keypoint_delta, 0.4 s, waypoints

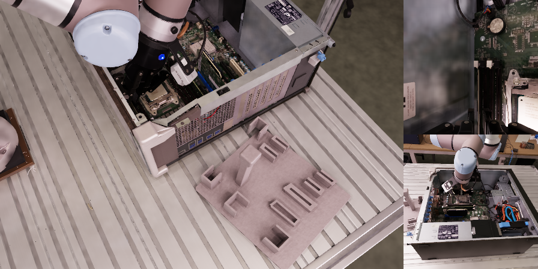R -149 563 364, -41 87 -29, 74 50 45, 15. Camera 617, 0 89 45, 100 -1 0

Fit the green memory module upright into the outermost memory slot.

R503498500491494498497501502
